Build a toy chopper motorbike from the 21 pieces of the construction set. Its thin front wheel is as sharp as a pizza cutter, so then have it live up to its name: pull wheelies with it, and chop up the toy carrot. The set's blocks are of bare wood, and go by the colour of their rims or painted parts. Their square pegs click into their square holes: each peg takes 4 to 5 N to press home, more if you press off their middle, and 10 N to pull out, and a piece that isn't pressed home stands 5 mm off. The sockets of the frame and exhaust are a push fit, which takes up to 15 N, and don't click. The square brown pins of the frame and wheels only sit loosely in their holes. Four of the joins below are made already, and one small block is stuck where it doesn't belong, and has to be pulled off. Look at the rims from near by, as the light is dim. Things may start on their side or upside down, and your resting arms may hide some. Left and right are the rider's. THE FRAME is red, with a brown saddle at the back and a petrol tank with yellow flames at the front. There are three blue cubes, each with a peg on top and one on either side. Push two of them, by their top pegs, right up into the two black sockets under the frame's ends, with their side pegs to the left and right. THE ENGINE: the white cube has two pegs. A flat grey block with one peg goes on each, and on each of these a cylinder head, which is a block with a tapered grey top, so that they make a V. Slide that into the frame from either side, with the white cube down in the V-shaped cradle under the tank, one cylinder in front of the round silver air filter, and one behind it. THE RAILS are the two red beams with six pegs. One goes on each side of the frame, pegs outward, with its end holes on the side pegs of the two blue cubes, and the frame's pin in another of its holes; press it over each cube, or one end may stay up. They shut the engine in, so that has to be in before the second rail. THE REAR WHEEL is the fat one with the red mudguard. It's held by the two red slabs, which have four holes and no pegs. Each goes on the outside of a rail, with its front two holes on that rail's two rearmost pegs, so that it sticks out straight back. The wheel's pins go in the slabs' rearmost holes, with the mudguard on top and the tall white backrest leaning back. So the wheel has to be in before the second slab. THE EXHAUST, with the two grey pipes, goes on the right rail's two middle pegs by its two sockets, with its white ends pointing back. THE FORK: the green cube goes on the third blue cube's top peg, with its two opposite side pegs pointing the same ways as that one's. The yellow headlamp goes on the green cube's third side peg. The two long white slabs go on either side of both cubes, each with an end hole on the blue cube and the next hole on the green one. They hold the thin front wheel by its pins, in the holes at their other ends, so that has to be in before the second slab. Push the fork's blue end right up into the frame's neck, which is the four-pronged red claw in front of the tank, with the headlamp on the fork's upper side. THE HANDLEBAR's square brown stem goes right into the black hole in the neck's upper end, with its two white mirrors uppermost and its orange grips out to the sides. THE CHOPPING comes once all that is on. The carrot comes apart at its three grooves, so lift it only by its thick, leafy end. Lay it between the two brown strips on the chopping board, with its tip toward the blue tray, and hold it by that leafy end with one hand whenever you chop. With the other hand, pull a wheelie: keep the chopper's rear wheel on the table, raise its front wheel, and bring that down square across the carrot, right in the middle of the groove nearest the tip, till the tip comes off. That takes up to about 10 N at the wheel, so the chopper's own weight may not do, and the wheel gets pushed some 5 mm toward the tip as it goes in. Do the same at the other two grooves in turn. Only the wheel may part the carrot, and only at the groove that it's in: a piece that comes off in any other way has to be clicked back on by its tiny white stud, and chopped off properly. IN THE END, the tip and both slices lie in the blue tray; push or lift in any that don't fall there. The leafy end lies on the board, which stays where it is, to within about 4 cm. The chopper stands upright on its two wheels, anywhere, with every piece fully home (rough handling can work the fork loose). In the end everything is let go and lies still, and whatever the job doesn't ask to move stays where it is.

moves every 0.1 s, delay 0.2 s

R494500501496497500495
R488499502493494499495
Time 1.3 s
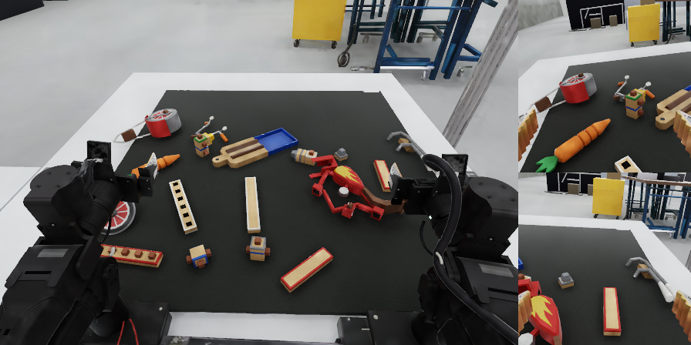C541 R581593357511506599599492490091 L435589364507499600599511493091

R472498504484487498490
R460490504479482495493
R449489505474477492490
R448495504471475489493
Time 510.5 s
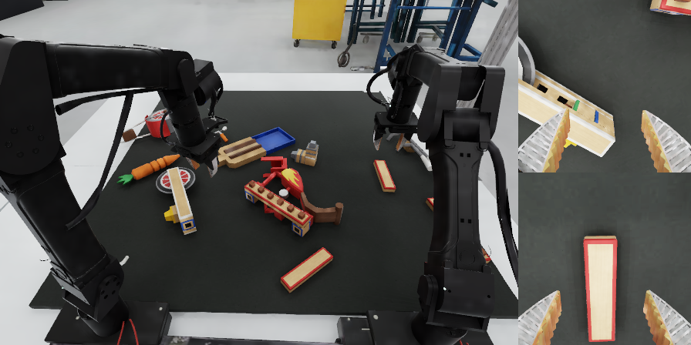C541 R594622415504600504600496492053 L469607373508599512582500443048

R498511495496499504500 L498492498
R498511496496499504500 L499492499
R498512496496500503500 L499492499
R498512496496500503500 L499492499
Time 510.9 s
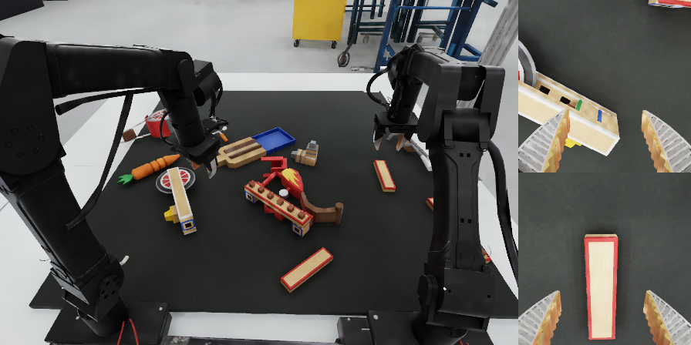C541 R594622414504600503600496492053 L468607372508599511580500440048

R499512496496500503500 L499492499
R499512496496500503500 L499492498
R499512496496500503500 L499492499
R499512496496500503500 L499495499
R498512496496500503500 L499498499
R499511496496500503500 L499498500
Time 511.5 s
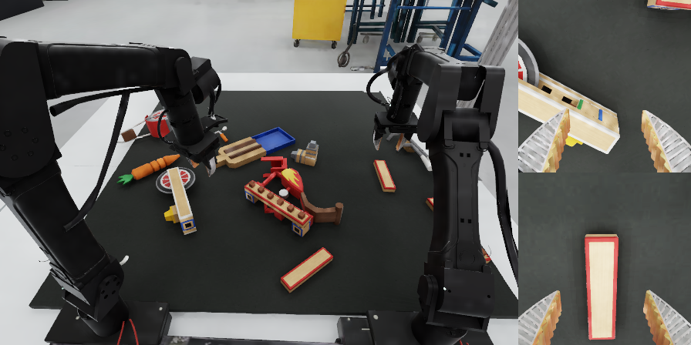C541 R594622414504600503600496492053 L468605372509599513580501440048

R499508497497500503500 L499498500
R500504498 L499498500
R500502499 L499498500
L499498500
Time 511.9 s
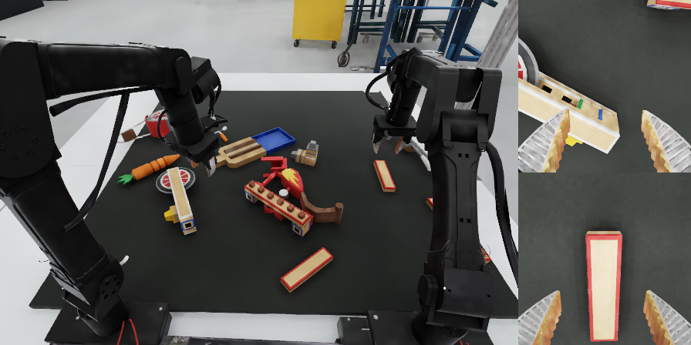C541 R593625413502600501600498492053 L468605372509599513580501440048

hold
hold
hold
hold
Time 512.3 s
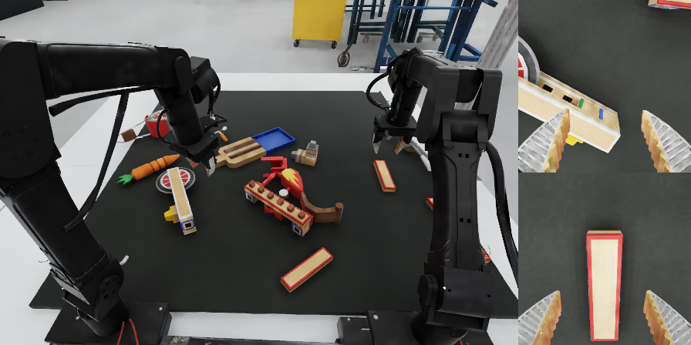C541 R594625413501600500600499492053 L468605372509599513580501440048

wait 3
R500503500
R500506500
R500514500
R501523500
R501529501
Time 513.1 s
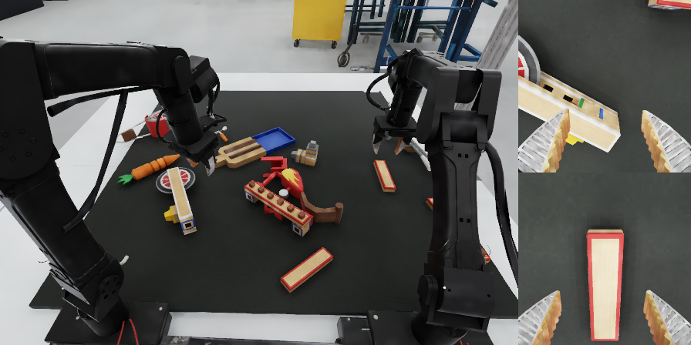C541 R593625413500600499600499492053 L468605372509599513580501440048

R501528504
R502521506504501499500
R501520506503501499500
R501518506503501499500
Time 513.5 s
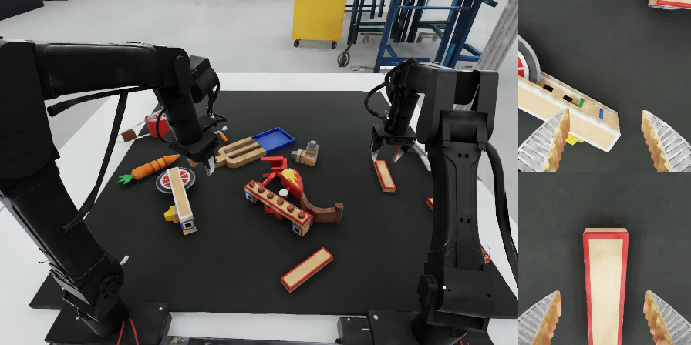C541 R593633412500600497600500492053 L468605372509599513580501440048

R501516506503501499500
R501517503
R501517502
R501517502
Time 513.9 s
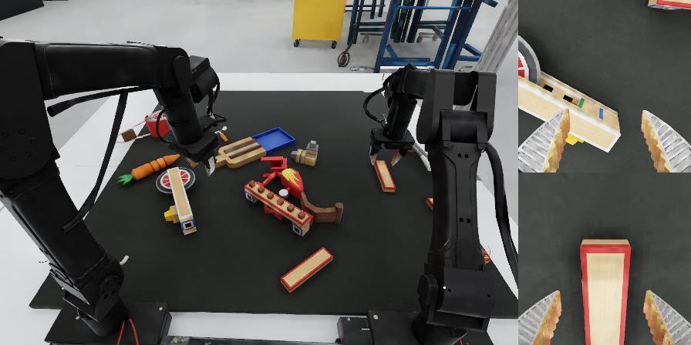C541 R593636412500600499600500492053 L468605372509599513580501440048

R501516502
R501515502
R501514502
R501512501
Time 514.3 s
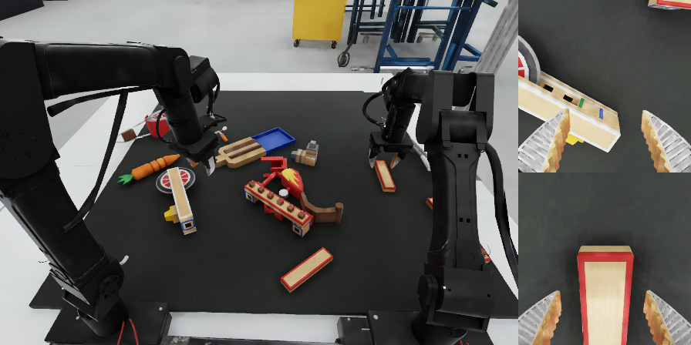C541 R593638413500600499600500492053 L468605372509599513580501440048

R500510501
R500509500
R500508501
R500508500
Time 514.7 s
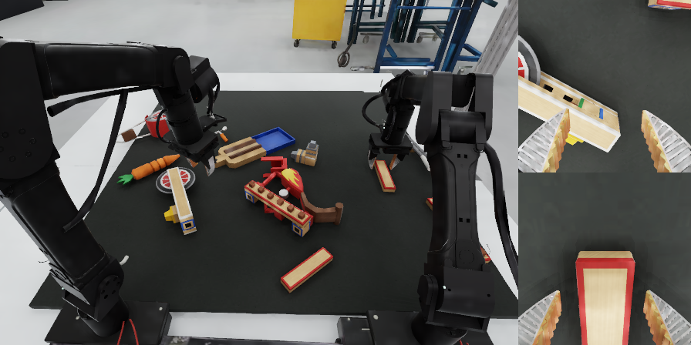C541 R594639413500600499600500492053 L468605372509599513580501440048

R500508500
R500508500
R500508500
R500508500
R500508500
R500506500
R501503502
R501501502
hold
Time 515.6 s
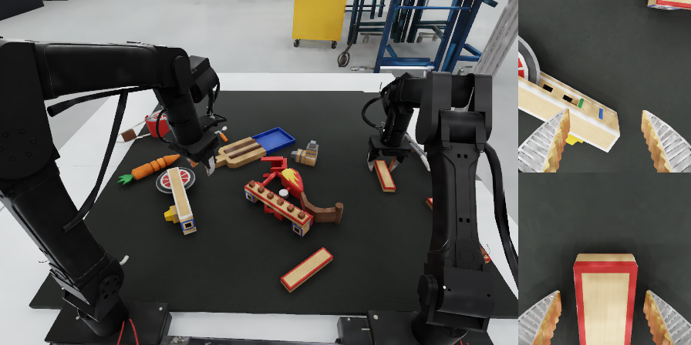C541 R593641413500600499600500492053 L468605372509599513580501440048

hold
hold
R501500500500500500460
R500500500500500500460
R500500500501500499467
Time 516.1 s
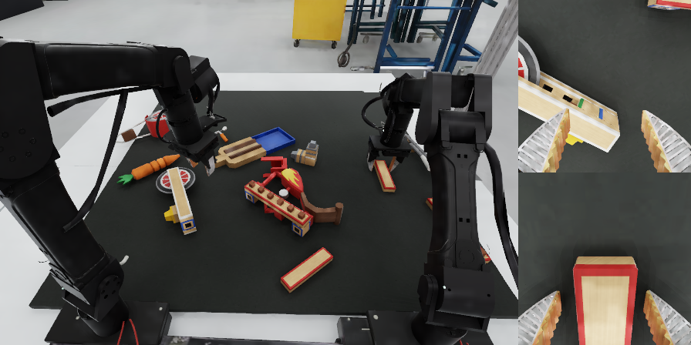C541 R594641413500600500600499492034 L468605372509599513580501440048

R500500500500500499471
R501500500500500500471
R500500500500500500471
R500496500
